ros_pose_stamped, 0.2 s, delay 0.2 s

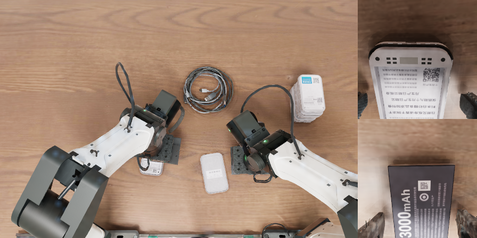R 205 -130 15, 11 0 -99, 1 -100 0, 64. L 229 120 21, 0 0 -100, -14 -99 0, 79. Camera 26 38 890, 33 2 -95, 0 -100 -2
right_pose: {position: {x: 0.2051, y: -0.1298, z: 0.0154}, orientation: {x: 0.998, y: 0.006, z: 0.056, w: 0.001}}
right_gripper: {position: 0.0640}
left_pose: {position: {x: 0.2289, y: 0.1196, z: 0.0211}, orientation: {x: -0.997, y: 0.072, z: 0.001, w: 0.002}}
left_gripper: {position: 0.0787}

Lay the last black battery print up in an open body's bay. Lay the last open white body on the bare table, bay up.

right_pose: {position: {x: 0.2050, y: -0.1298, z: 0.0152}, orientation: {x: 0.998, y: 0.005, z: 0.056, w: 0.001}}
right_gripper: {position: 0.0635}
left_pose: {position: {x: 0.2267, y: 0.1214, z: 0.0176}, orientation: {x: -0.998, y: 0.066, z: 0.007, w: 0.004}}
left_gripper: {position: 0.0799}
